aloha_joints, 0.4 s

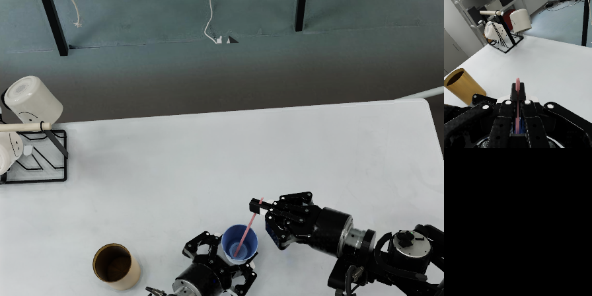R joints 41 -40 26 93 83 -4 -14, 405 -43 158, 46 84 -29, 73 -55 -41, 4. L joints -24 16 -24 -98 -48 17 -22, 361 -13 54, 61 -61 -50, 71 71 0, 64. Camera 157 36 1021, 39 -3 -92, -7 -100 0
[-0.421, 0.284, -0.415, -1.705, -0.834, 0.295, -0.385, 0.74, 0.708, -0.690, 0.446, 1.617, 1.441, -0.072, -0.245, 0.05]

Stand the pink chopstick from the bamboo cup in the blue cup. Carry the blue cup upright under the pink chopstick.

[-0.424, 0.290, -0.416, -1.703, -0.834, 0.294, -0.371, 0.94, 0.704, -0.692, 0.446, 1.618, 1.433, -0.063, -0.247, 0.51]
